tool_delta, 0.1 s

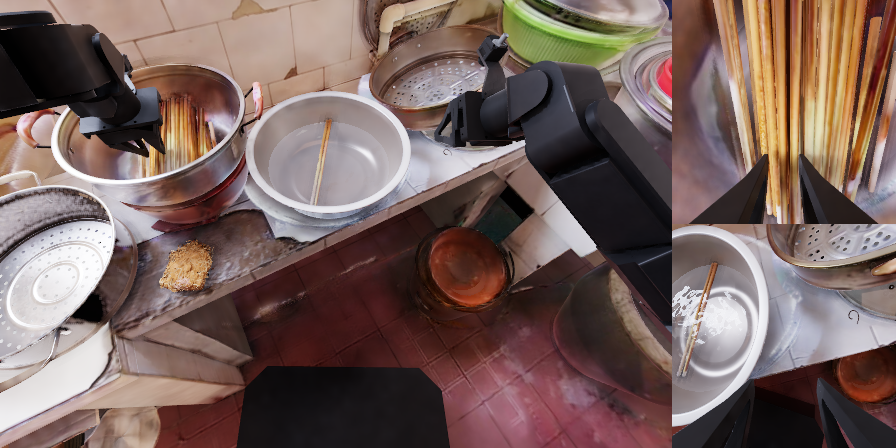R 195 353 378, -30 82 49, 95 21 22, 49. L -307 371 362, -4 99 12, 96 0 28, 24. Base. Camera 520, 0 86 50, 100 0 0

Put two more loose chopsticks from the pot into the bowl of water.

R500500500500500500501 L501500504500500500502 B500500500
